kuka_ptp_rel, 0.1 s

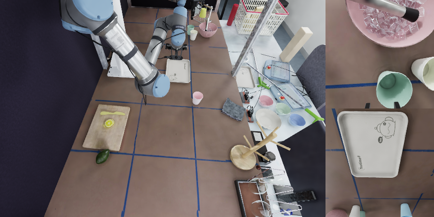R joints 47 -41 107 -249 225 -2, 438 -107 300, 1 69 -72, -100 1 -1, 88. L joints -77 -106 -79 -103 -140 -21, 618 653 161, 0 -11 -99, -2 -99 11, 36. Camera 380 -1115 1004, -1 56 -83, 100 5 2

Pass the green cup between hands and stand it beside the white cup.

R: GRIP(87.8)
L: PTP_REL {A1 0.04, A2 0.00, A3 0.07, A4 -0.11, A5 0.01, A6 -0.05}
L: GRIP(35.5)
